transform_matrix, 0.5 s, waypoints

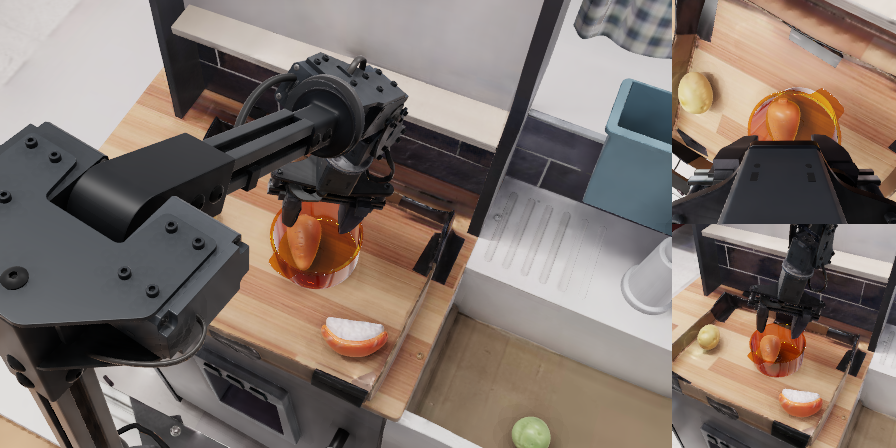R 279 12 209, -11 24 -97, 44 -86 -26, 41. Camera 2 -149 751, 44 23 -87, 46 -89 0
matrix: 0.890 0.442 -0.113 0.279 0.456 -0.858 0.236 0.012 0.008 -0.262 -0.965 0.209; gripper: 0.041

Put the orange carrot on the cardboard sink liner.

matrix: 0.896 0.434 -0.098 0.273 0.445 -0.872 0.205 0.023 0.003 -0.227 -0.974 0.171; gripper: 0.040
